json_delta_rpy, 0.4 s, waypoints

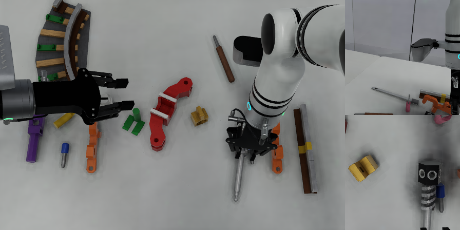R 305 -124 73, -18 3 -98, -16 -99 0, 21. L 366 94 209, 22 -90 -39, -96 -26 7, 35. Camera 110 14 790, 35 0 -93, 0 -100 0

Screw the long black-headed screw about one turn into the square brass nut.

{"right": {"position": {"x": -9.0, "y": 0.7, "z": -56.6}, "rotation": {"roll": -0.1, "pitch": 0.5, "yaw": -0.5}, "grip": 0.35}, "left": {"position": {"x": 0.0, "y": -0.2, "z": 0.0}, "grip": 0.53}}
